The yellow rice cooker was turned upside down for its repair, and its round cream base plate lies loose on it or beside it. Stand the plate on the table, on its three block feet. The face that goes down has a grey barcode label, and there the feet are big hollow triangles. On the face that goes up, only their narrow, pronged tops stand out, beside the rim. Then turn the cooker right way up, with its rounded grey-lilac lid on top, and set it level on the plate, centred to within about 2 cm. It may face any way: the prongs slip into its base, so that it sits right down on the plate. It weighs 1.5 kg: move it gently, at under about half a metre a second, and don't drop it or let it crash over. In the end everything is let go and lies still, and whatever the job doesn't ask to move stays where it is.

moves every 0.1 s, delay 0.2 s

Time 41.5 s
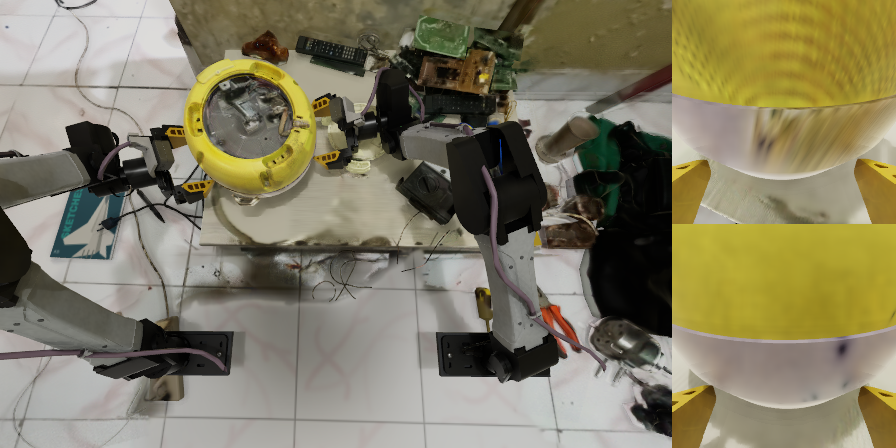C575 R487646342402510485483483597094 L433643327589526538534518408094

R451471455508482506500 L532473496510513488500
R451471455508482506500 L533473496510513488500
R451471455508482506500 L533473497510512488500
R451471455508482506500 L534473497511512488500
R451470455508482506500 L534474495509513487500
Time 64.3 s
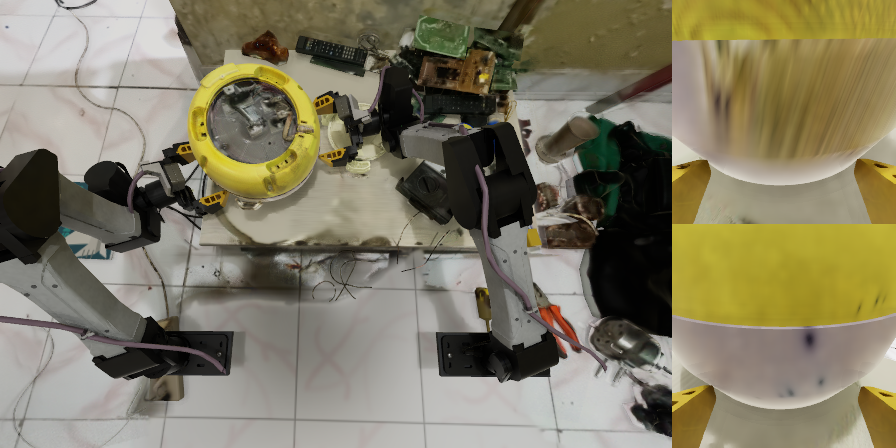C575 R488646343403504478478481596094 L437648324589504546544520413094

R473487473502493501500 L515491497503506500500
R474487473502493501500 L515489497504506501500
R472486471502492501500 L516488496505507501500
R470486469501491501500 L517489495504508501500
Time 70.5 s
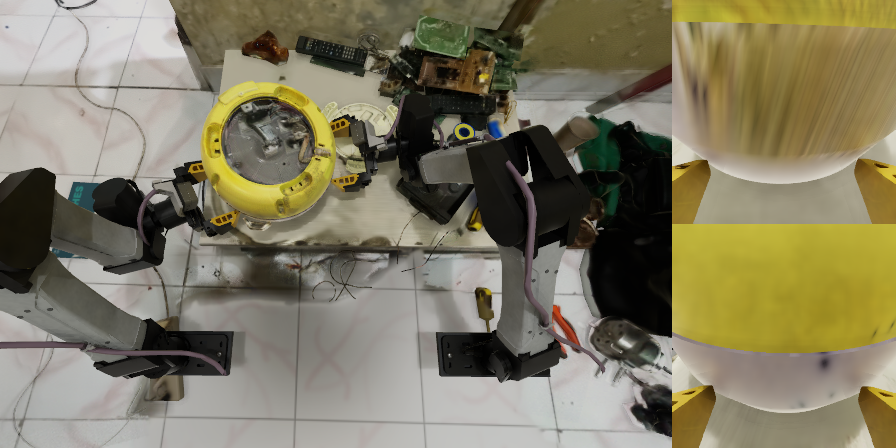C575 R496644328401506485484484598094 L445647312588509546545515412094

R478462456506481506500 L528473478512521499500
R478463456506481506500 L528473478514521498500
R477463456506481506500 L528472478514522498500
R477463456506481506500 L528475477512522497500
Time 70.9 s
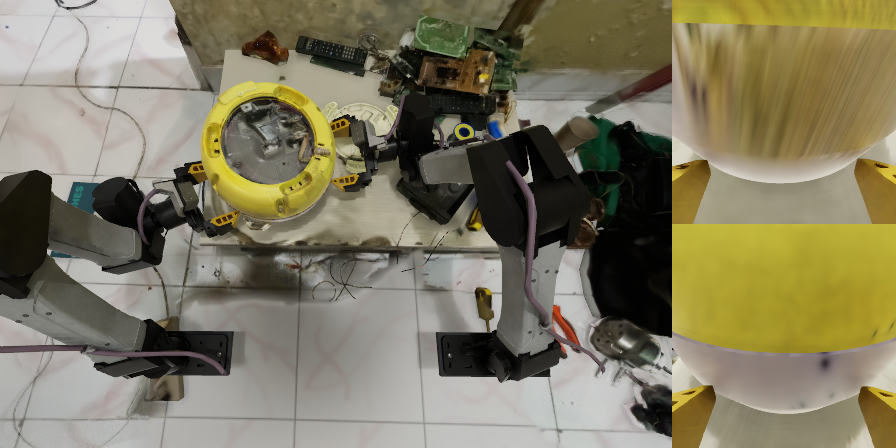C575 R496644328401506485484485598094 L445647312588510547545515412094

R477463456507481506500 L528476477511522497500
R477464456506481505500 L528475478512522497500
R477463455506481506500 L528478477510522497500
R477462455507480506500 L528478477510522497500
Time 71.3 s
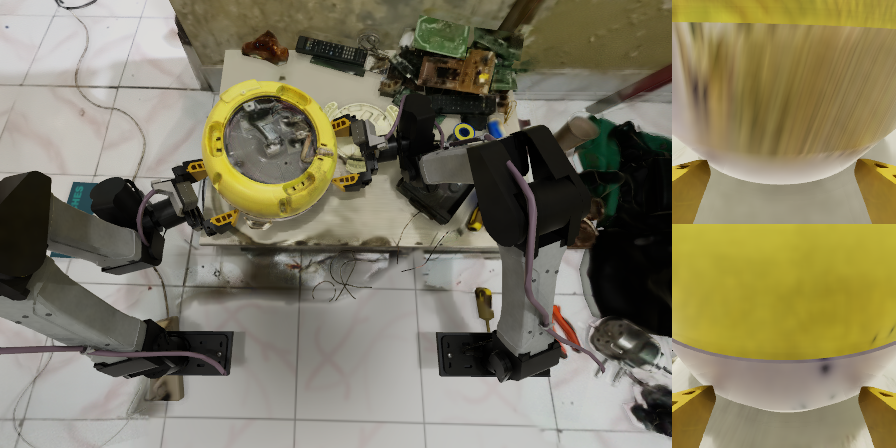C575 R496644328401507486485486598094 L445646312588510547545517412094

R477464455507480506500 L528478477510522497500
R476463456507480507500 L528478477511522497500
R476464456508480508500 L528478477511522498500
R477466455506480507500 L528479476509522497500
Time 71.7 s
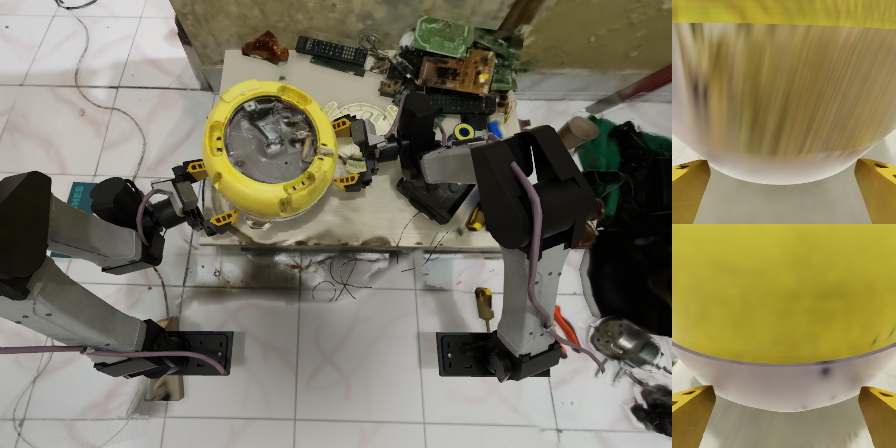C575 R496643328401507486485486598094 L445646313588509547545517412094

R477471455504480505500 L528478476510523497500
R477471456505481505500 L528474477514523497500
R477471456505481505500 L528474477514523497500
R477469456506480506500 L528475477513523497500
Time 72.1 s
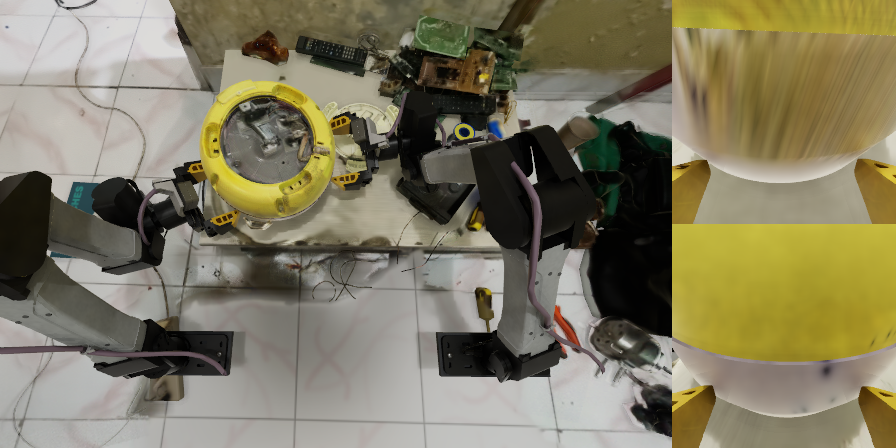C575 R496642328401506486485485598094 L445647312587511547546514412094

R476469455505480506500 L528478476511523497500
R476469455505480506500 L528478476511523497500
R476469452504480505500 L530477474511523497500
R475471449503479505500 L532476472510524497500
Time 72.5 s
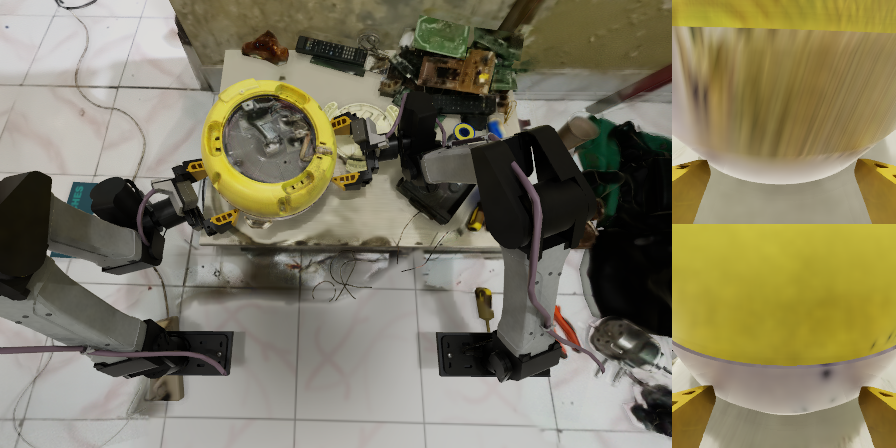C575 R496642328401506486485484598094 L445646313587510548546516413094

R477470444501480504500 L535475467508525497500
R479468439500480504500 L537473463507526496500
R481468434496480503500 L539469458506527494500
R479469438497479504500 L537469461507527494500
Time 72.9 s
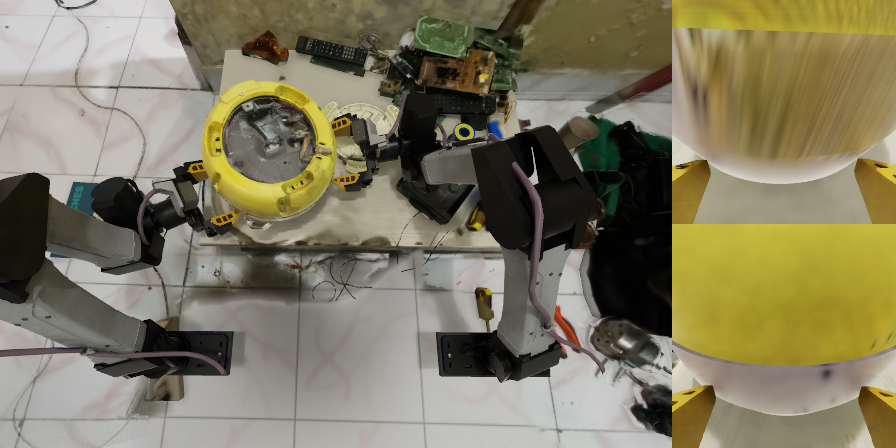C575 R497642326401507487486487598094 L445647311588512547546513412094

R480469436494479503500 L537468458505527493500
R482469433493479503500 L537466455503527492500
R480470435495479503500 L536467457505527492500
R480470435494478503500 L535466457505527491500
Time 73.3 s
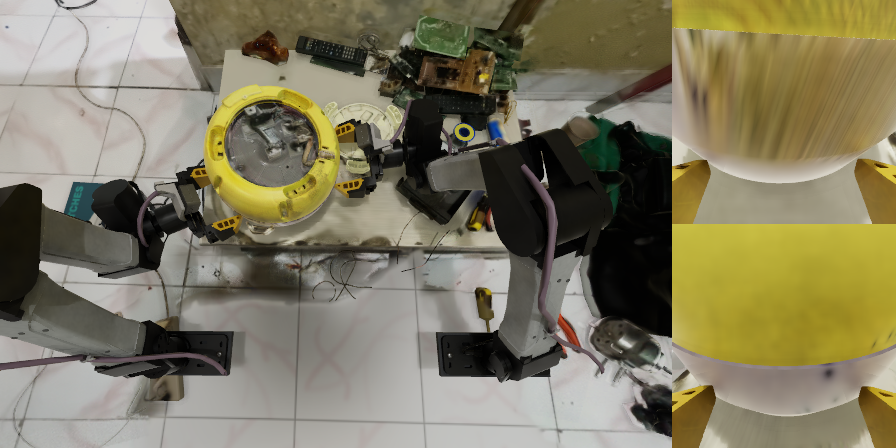C575 R499641322401507488487494599094 L447646308588514545545506411095

R481471435493478503500 L535465456504527490500
R480471437494478504500 L533466458505527490500
R481472436493478504500 L533465457505527490500
R481473440495478504500 L531466460506527490500
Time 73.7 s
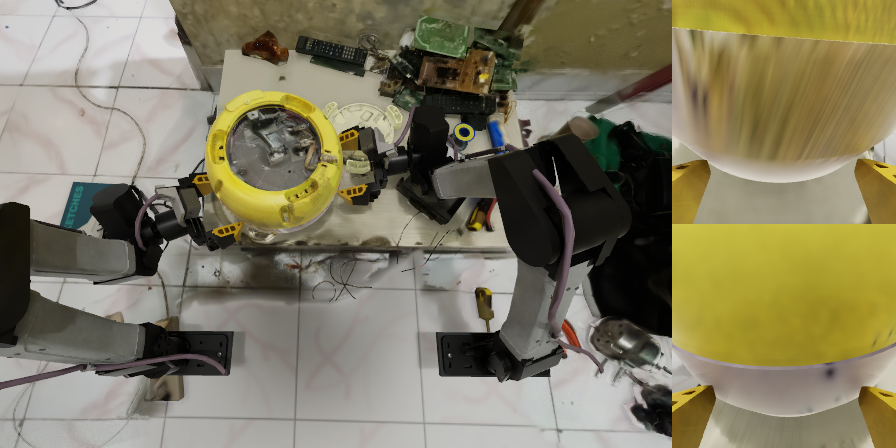C575 R500640318401507488488501599094 L449645304588516544545499411095

R482474438494477503500 L531465458506527489500
R482475438494477503500 L531464458507527487500
R483477437493477503500 L531461459508527486500
R482479439494477503500 L531461461509527485500
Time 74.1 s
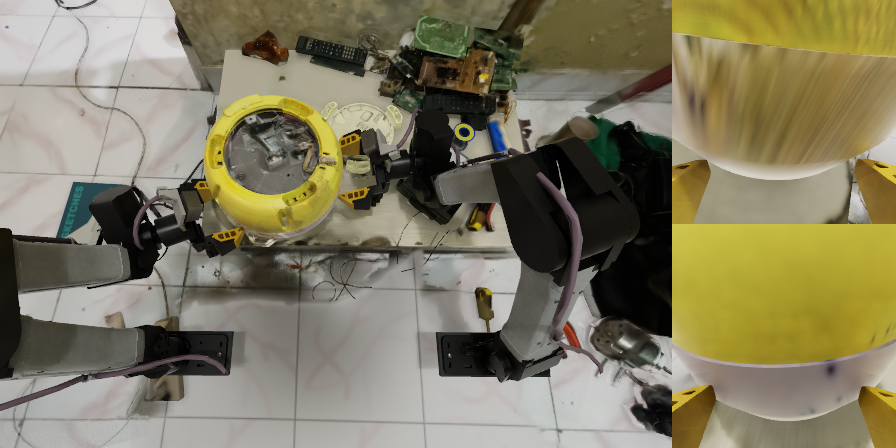C575 R500638316401507488488505599094 L449646300588521542545492411095

R482479439494477503500 L531460461509527485500
R482479439494477503500 L531460460508526484500
R482479438493477503500 L530459459507526484500
R482480439494477503500 L530459461507526484500
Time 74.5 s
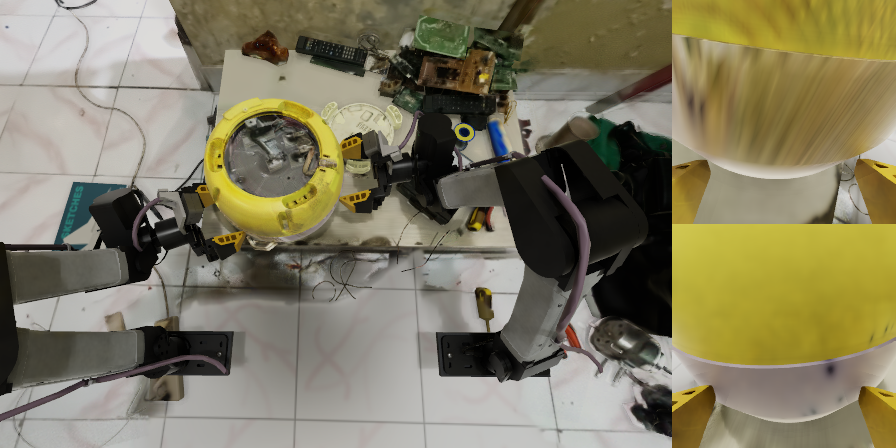C575 R501638314401506488489509599094 L450645298588522542545489411095

R482480441495477503500 L529459463508527484500
R482481442496477503500 L528460465510527484500
R481482444497477503500 L528460467511527484500
R481483445497477503500 L527459469513527483500
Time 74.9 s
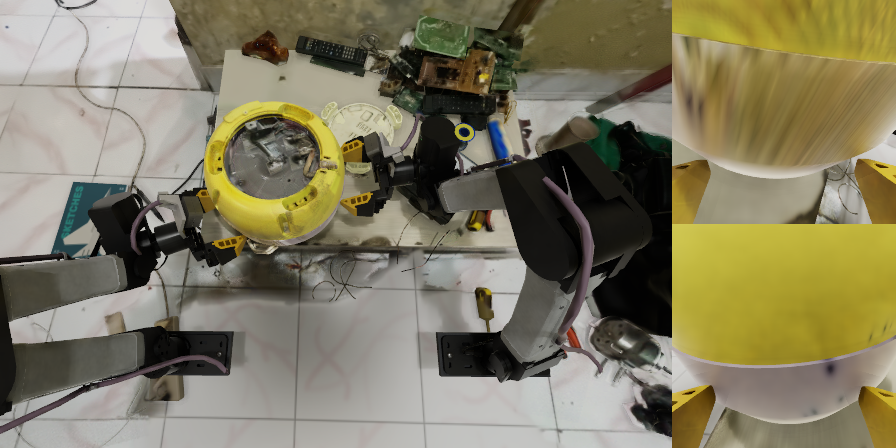C575 R501637312401505488488512599094 L451645296588524541545484412095

R481484445498477503500 L527458471514526483500
R481484446498478502500 L527457472515526483500
R482485446498478502500 L527457472515526483500
R481484446499478503500 L527457471514527483500
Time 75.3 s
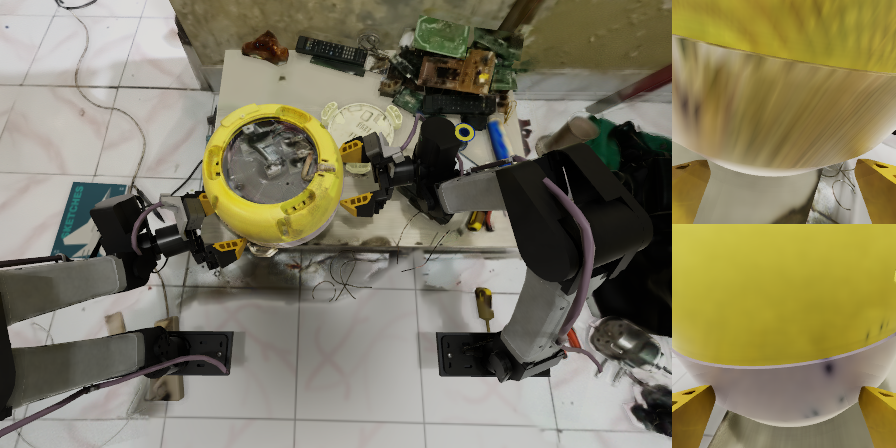C575 R501636312401505487488514598094 L451646295588525541545483413095

R481485446500477504500 L526458471514527483500
R481485446500477504500 L526457472515527483500
R482485447499478504500 L526455474516526483500
R482486448498478504500 L526454475517526483500
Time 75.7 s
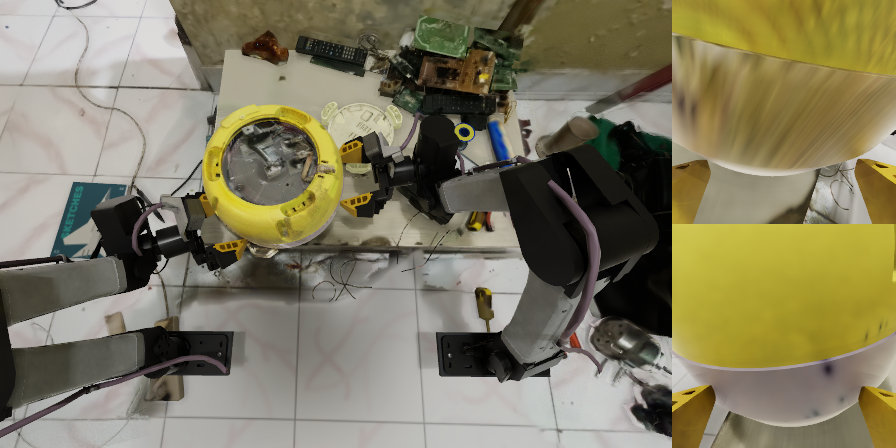C575 R501636311401506487487513598094 L451646294588526540545481413095

R482486448498478503500 L526454475517526483500
R482489448498478503500 L525454475517526483500
R482489448500478503500 L525454475518526483500
R482489448499478503500 L525454475518526483500
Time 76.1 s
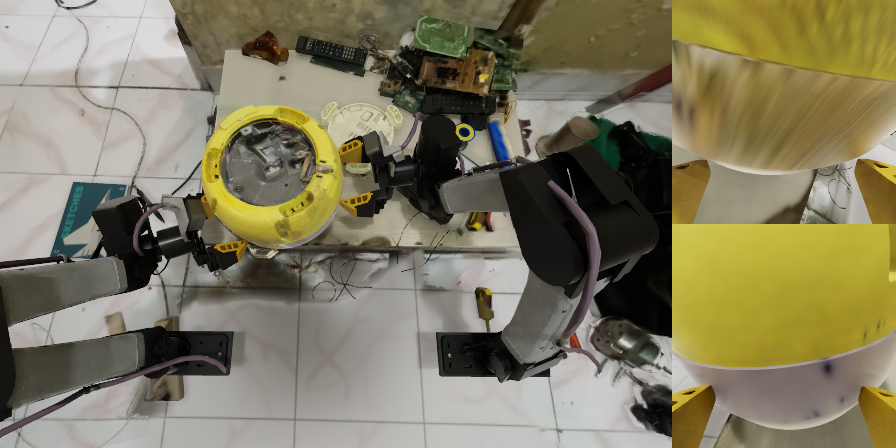C575 R501635311401505487488514598094 L451646294588526540545480413095

R482489448500478503500 L525454475518526483500
R482489448500478503500 L525454475518526483500
R482489448500478503500 L525454475518526483500
R482489448500478503500 L525454475518526483500
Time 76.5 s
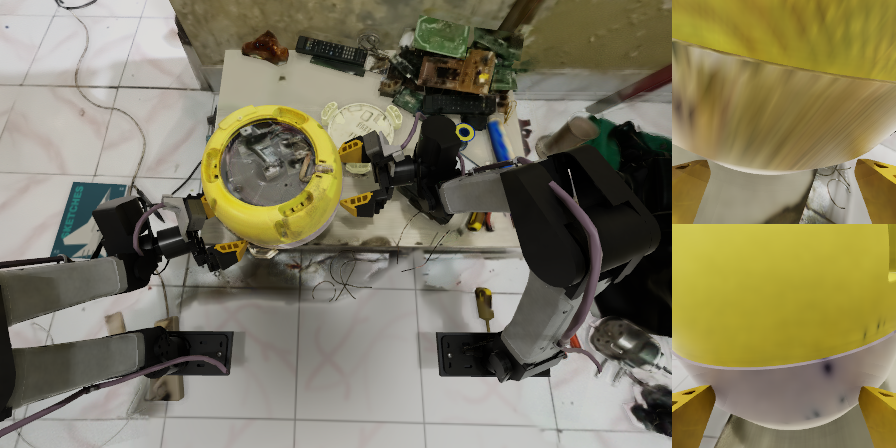C575 R501635311401505487488514598094 L451647294588526540545480413095

R482489448500478504500 L525454475518526483500
R481489448500478504500 L525454475518526483500
R481490448499478503500 L525454475518526483500
R482492448498477503500 L525454475518526483500
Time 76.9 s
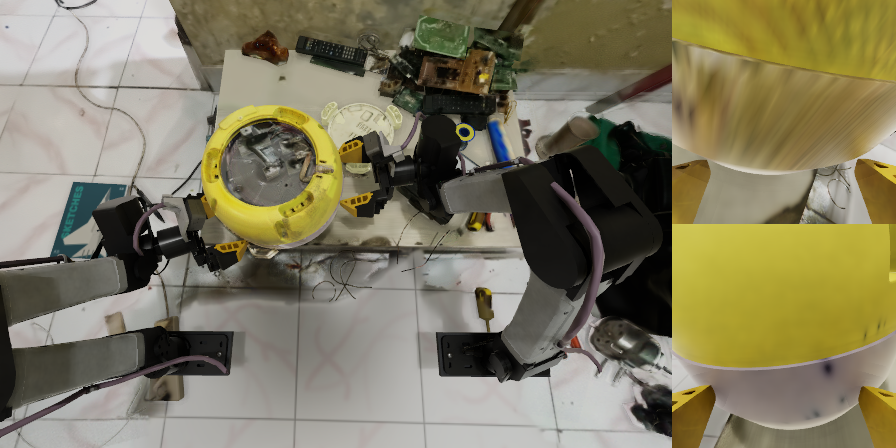C575 R501634311401505487488513598094 L451647294588526540545480413095

R482491448500477503500 L525453475518526483500
R482491448500477503500 L525453475518526483500
R482491448500477503500 L525453475518526483500
R481490448500477504500 L524454475518526483500
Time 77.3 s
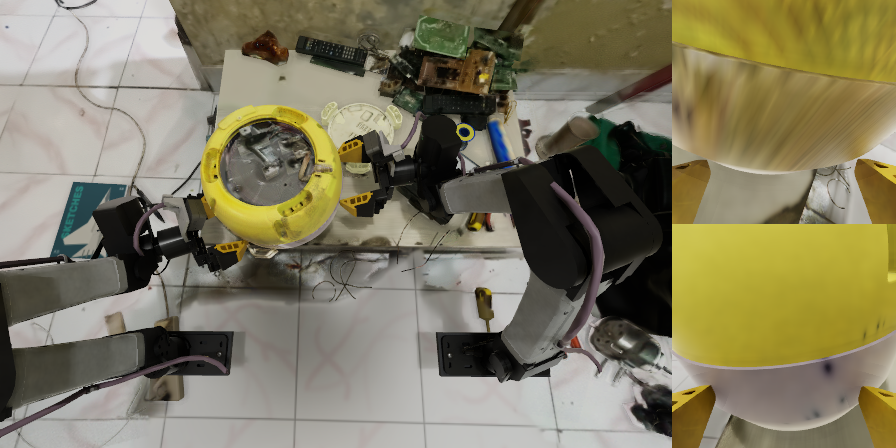C575 R501635311401506487488514598094 L451647294588526540545480413095

R481490448499477504500 L524454475518526483500
R481490448499477504500 L524453476518526483500
R482492449499477503500 L524452476519526482500
R483493449499477503500 L524451477519526482500
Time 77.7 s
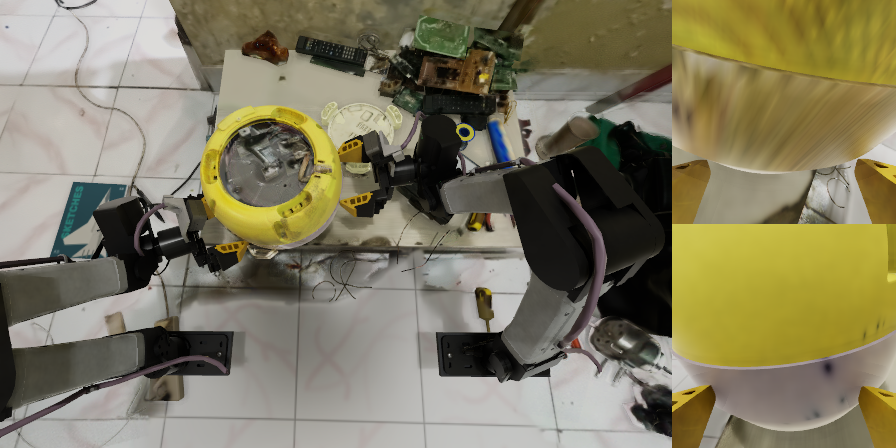C575 R501634311401505487488513598094 L451647294588527539545480413095

R483492449499478504500 L525451477519526482500
R481490449499478504500 L524452476518526482500
R482493448497478503500 L524453476517526482500
R482496447496477502500 L524454475516526482500
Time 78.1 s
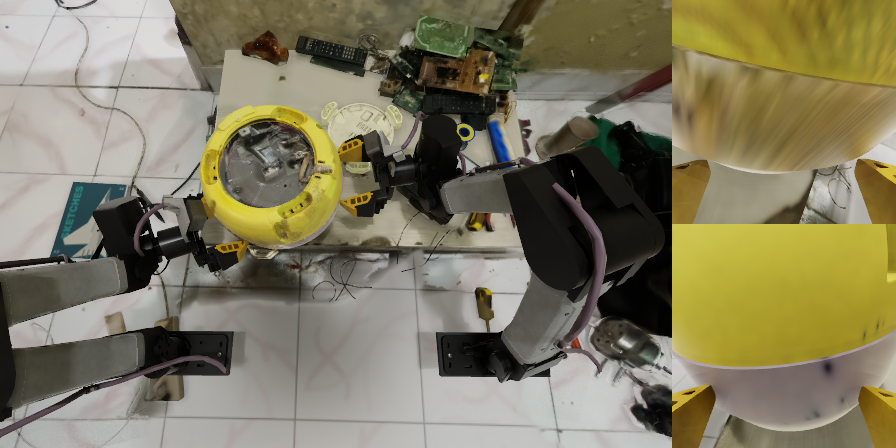C575 R501633311401504487488511599094 L451646294588526540545481413095

R483496447497477502500 L524454475517526483500
R483497447498477502500 L524454475517526483500
R483497447498477502500 L524454475518526483500
R483495448500477503500 L524451477520526483500
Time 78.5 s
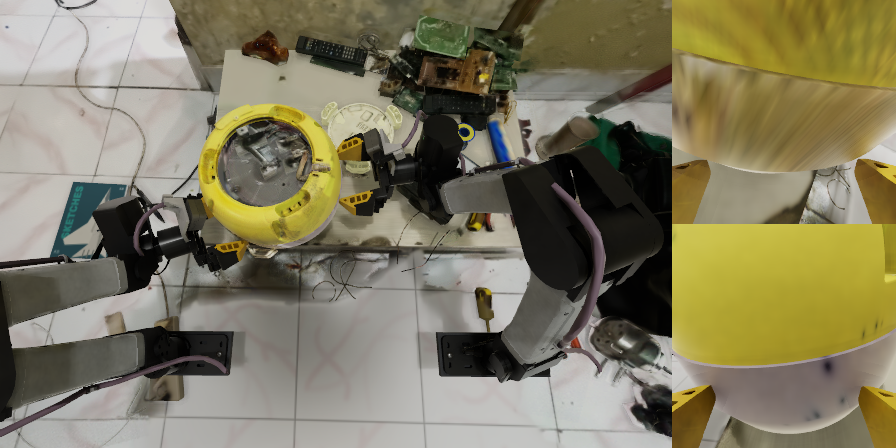C575 R501633311401504487488514598094 L451647293588527539545478414095

R483495448500477503500 L524452477520526483500
R483495447499477502500 L524451477520526482500
R484496447498477502500 L524451476519526482500
R484494445498477503500 L524452473517526482500
R483493444496477503500 L525453470514526482500
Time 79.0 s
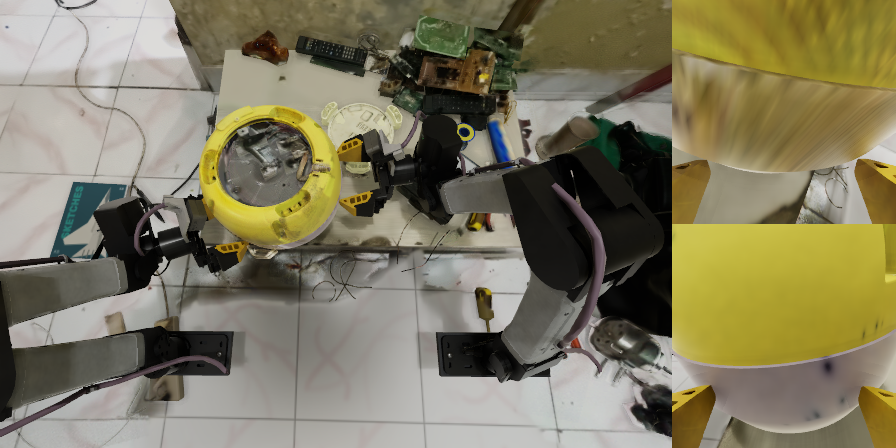C575 R501634311401505487488515598094 L452647294588526539545479413095

R484496442493477502500 L525453469513525481500
R486500441491477500500 L525451470512525480500
R486504440489477500500 L525453469511525479500
R486504440489477500500 L525454468509525479500
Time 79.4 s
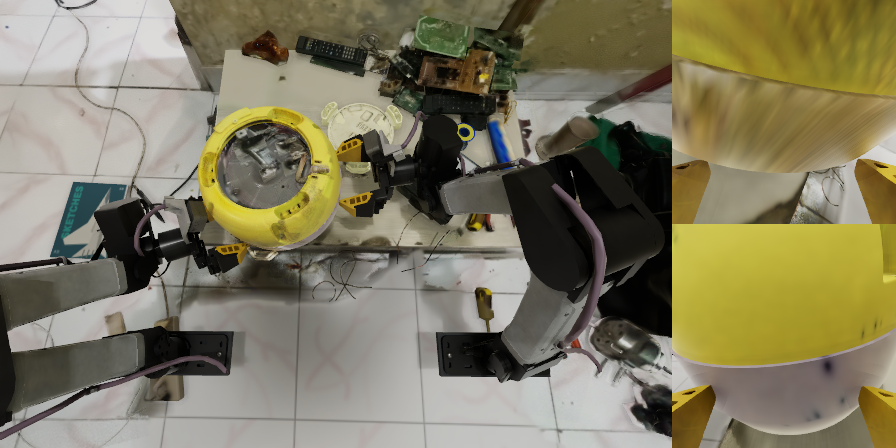C575 R501633311401504487488514598094 L452647292588527539545477414095

R486508440488477500500 L524457469509524480500
R485512442488477499500 L523459472509522481500
R485517445486479498500 L521462478511520482500
R485521448486481497500 L519466483512517484500
